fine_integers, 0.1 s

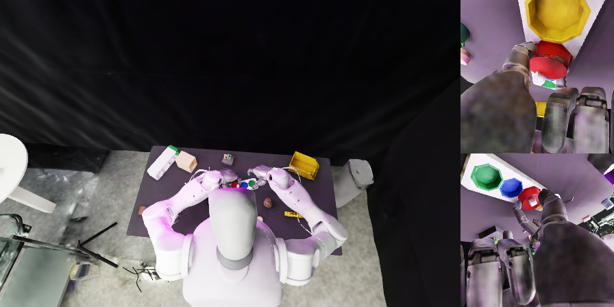R 441 -94 118, -8 30 -95, -97 -26 0, 70, tips -53 -56 200, -52 -141 201, -25 -78 97, -4 -80 91, 14 -85 82. L 437 9 33, -13 -23 -96, 87 -49 -1, 52, tips -47 73 195, -48 138 196, -22 83 95, -3 85 90, 15 90 78. Camera -93 -1 1357, 50 3 -87, 4 -100 -1
44109,-9447,11758,-23238,17856,3650,7044,-5334,-5622,20007,-5196,-14101,20079,-2543,-7839,9686,-440,-7994,9059,1405,-8453,8171,43722,879,3259,25781,15156,-3512,5164,-4731,7280,19516,-4825,13765,19580,-2223,8332,9542,-309,8494,8962,1531,8999,7813

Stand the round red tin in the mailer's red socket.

44132,-9471,11757,-23256,17860,3657,7353,-5317,-5669,20010,-5182,-14059,20082,-2543,-7839,9686,-439,-7992,9062,1403,-8456,8169,43733,810,3221,25808,15140,-3503,3563,-4730,7279,19516,-4822,13761,19579,-2223,8332,9542,-309,8494,8962,1531,8999,7813
